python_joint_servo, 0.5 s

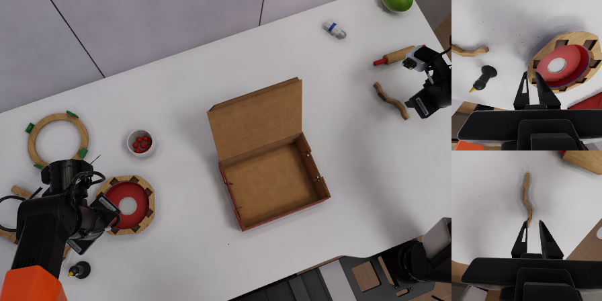R joints -26 109 -77 45 11 -40, 322 -454 52, 24 7 -97, 26 -97 0, 22. L joints -12 111 -81 56 1 -40, 308 268 41, 0 0 -100, 49 -87 0, 15. Camera 171 51 843, 24 -9 -97, -36 -93 0
right.servo_j([-0.460, 1.906, -1.343, 0.785, 0.194, -0.704])
right.gripper.move(0.022)
left.servo_j([-0.211, 1.941, -1.408, 0.969, 0.012, -0.702])
left.gripper.move(0.015)

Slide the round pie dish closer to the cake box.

left.servo_j([-0.288, 1.887, -1.332, 0.938, 0.018, -0.858])
left.gripper.move(0.000)
